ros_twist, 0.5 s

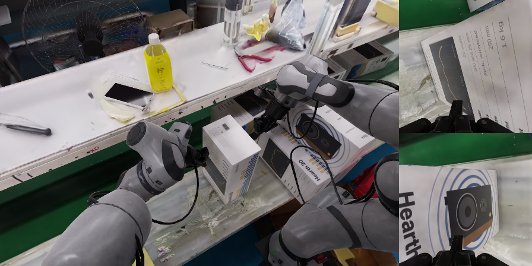R 367 -363 289, 1 53 -85, -7 -85 -52, 0. L 358 -122 287, -2 -56 -83, -22 -81 55, 1. Camera -44 119 1067, 54 -30 -79, -49 -87 0

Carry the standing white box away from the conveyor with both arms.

right_twist: {linear: {x: 0.000, y: 0.000, z: 0.000}, angular: {x: 0.00, y: 0.00, z: 0.00}}
right_gripper: {position: 0.000}
left_twist: {linear: {x: 0.000, y: -0.001, z: 0.000}, angular: {x: 0.00, y: 0.00, z: 0.00}}
left_gripper: {position: 0.000}
